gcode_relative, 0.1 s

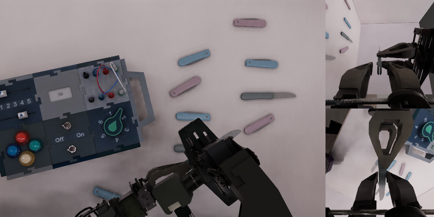R 255 -149 201, 0 0 -100, 85 53 0, 19. L 237 -113 197, 50 -87 0, 0 0 100, 29. Camera 301 -4 844, 8 -11 -99, -4 -99 11

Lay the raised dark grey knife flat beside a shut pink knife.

T1 G91 G1 X3.9 Y-10.4 Z-1.0 A0.0 B0.0 C0.0 S0.0
T2 G91 G1 X-0.9 Y1.9 Z-0.9 A0.0 B0.0 C0.0 S44.2
